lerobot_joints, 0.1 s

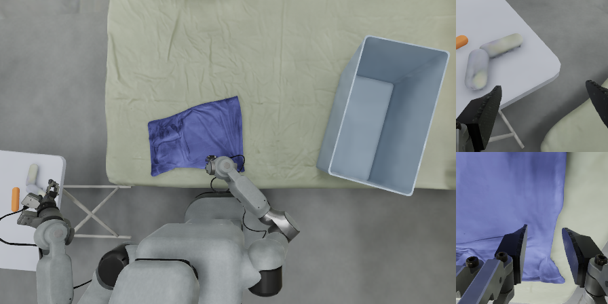R joints -59 75 -9 106 129 42 76, 290 69 557, 2 45 -89, -100 1 -2, 34. L joints 150 -54 -111 -134 -110 21 -48, 196 669 892, 43 64 -63, 83 -56 -1, 73. Camera 296 -189 1820, 4 11 -99, 0 -99 -11
{"right_j1.pos": -59.0, "right_j2.pos": 75.3, "right_j3.pos": -9.0, "right_j4.pos": 106.4, "right_j5.pos": 128.6, "right_j6.pos": 41.5, "right_j7.pos": 76.2, "right_grip.pos": 34, "left_j1.pos": 149.9, "left_j2.pos": -54.2, "left_j3.pos": -110.9, "left_j4.pos": -133.8, "left_j5.pos": -110.5, "left_j6.pos": 20.6, "left_j7.pos": -48.1, "left_grip.pos": 73}

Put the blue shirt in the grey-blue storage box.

{"right_j1.pos": -60.0, "right_j2.pos": 75.6, "right_j3.pos": -8.9, "right_j4.pos": 106.2, "right_j5.pos": 129.3, "right_j6.pos": 41.0, "right_j7.pos": 75.4, "right_grip.pos": 34, "left_j1.pos": 149.9, "left_j2.pos": -54.2, "left_j3.pos": -110.9, "left_j4.pos": -133.8, "left_j5.pos": -110.5, "left_j6.pos": 20.6, "left_j7.pos": -48.1, "left_grip.pos": 73}
